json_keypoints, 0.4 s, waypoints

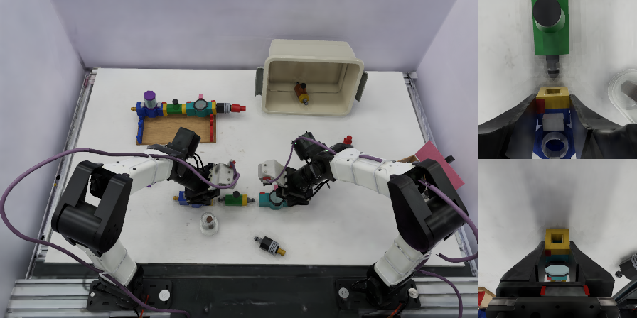R 256 -104 31, 2 50 -87, -100 2 -1, 30. L 259 117 34, -1 -61 -79, -100 2 -1, 30. Camera -184 49 954, 52 -1 -85, -1 -100 1
{"right": {"points": [253.7, -163.4, 135.6, 280.6, -104.4, 31.6, 230.5, -103.4, 31.3]}, "left": {"points": [260.1, 190.7, 129.3, 234.1, 118.0, 34.1, 284.2, 117.0, 34.4]}}

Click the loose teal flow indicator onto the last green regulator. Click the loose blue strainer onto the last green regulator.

{"right": {"points": [254.2, -164.1, 135.3, 265.6, -104.1, 31.6, 245.6, -103.7, 31.5]}, "left": {"points": [259.5, 190.9, 129.1, 219.5, 118.1, 34.2, 297.4, 116.5, 34.6]}}
